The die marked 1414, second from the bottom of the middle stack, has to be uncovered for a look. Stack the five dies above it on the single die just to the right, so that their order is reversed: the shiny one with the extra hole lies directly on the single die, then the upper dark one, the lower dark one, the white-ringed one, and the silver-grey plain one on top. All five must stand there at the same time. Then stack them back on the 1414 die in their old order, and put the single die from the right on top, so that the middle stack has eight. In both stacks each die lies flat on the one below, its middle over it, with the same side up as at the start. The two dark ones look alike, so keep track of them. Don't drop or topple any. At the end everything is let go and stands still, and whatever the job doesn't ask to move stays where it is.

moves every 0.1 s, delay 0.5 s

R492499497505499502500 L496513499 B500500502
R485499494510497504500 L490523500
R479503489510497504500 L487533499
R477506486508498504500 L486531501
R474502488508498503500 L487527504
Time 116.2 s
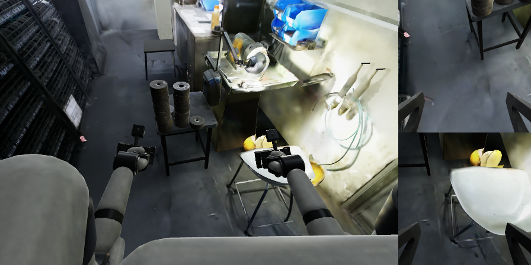C543 R580658387510568572598480506089e573602270 L445655386488565575598518500089e455602269

R483501492505499502500 L492514505
R483501492504498502500 L493515504
R480498492507498502500e485507485 L491521506
R474499490508498503500e482508482 L487528503
R482505491503499503500 L495515504
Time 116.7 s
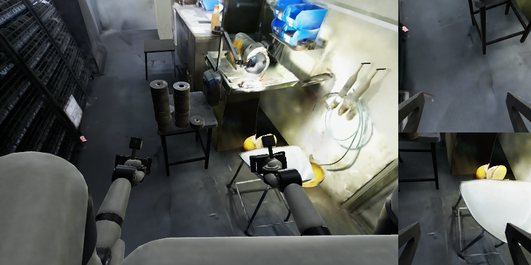C543 R572658383503557582598484507089e571605262 L439670384487566574598519500089e456601272

R492503495501499501500 L504498511
R488499496504499501500 L502501513503502499500
R489497498504499501500 L500507508
R483504493505498502500 L496521501e508522502
R491508493503499501500e492524488 L494519501e508521502
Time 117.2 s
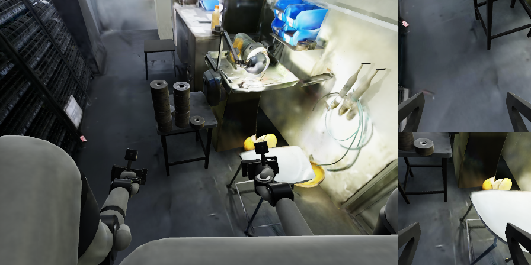C543 R562658379498548588599488509089e567609255 L433685380486567573598519501089e458596283

R485509490504499502500e489528484 L493524499e506525501
R488506495503499502500 L502518505
R493506498 L502512506
R488506495503499501500 L496517502
R488504495503499501500 L495515503
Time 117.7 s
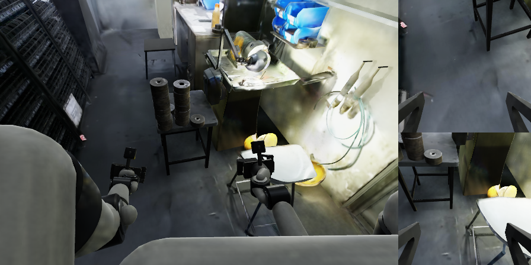C544 R558656374495541591599489510089e567615247 L433690378487566574598519501089e462597285

R484507492504498502500 L493521501
R491507495503499501500e491523491 L494517503
R487507493505499501500e488527489 L490521501
R488507495503499501500 L491517503
R491507497 L492512503
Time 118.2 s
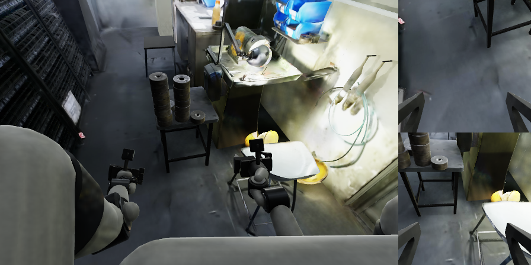C544 R553646368493536593599492510089e564613239 L433688376488566574598518499089e463595283

R488505496503499502500 L491516501
R490502496504499501500 L492513504
R484505493505499502500 L489520501
R491507495503500501500e492523493 L491516504
R485506493505499502500e490525491 L489521501
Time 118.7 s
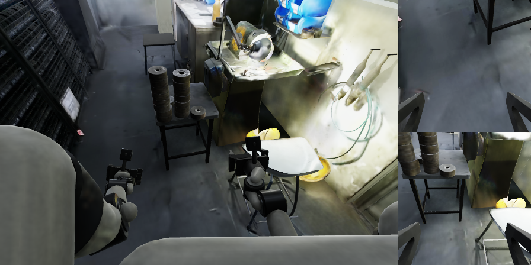C544 R550634370490529595599493513089e564610239 L433685380488567574598518499089e465591287

R489505495503499501500 L492516504
R491507497 L493511504
R486505495504498502500 L492514504
R477502492508497503500 L490518503
R475504489508498503500 L489520502
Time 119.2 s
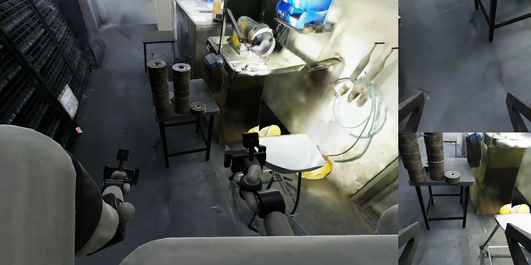C544 R539628369484522596598494517089e562613239 L425687376486566573598518503089e462594285

R488509493504500501500e490518492 L493514502
R490507495503500501500e489509493 L497506503
R493503497e500503498 L498500503e499503500
R490501497503498501500 L497498503
R491502497503499501500 L496498502
